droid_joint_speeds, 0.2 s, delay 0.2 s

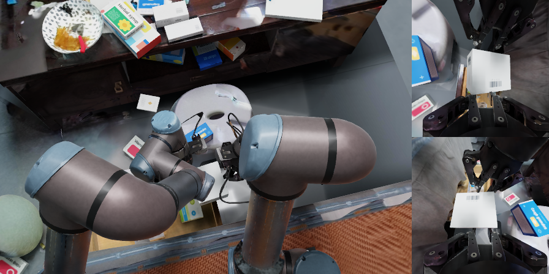R joints 73 -61 141 -157 -71 68, 371 -136 349, -10 37 -93, 99 7 -8, 33. L joints 48 -55 120 -143 -109 -134, 366 -16 352, -36 -9 -93, -93 -7 37, 32. Camera 67 2 1695, 31 -8 -95, -24 -97 0

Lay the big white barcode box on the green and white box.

[0.05, 0.16, 0.08, -0.27, 0.03, 0.09, 0.63, 0.01, 0.07, 0.10, -0.15, 0.01, 0.03, 0.64]
